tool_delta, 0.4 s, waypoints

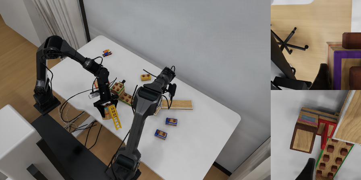R 103 1038 768, -24 96 16, -30 8 -95, 85. L -140 1039 650, 14 82 -56, 76 28 59, 63. Camera 1182, 0 79 61, 100 0 0

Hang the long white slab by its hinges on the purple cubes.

R583448548491530473501 L500500500500500500459
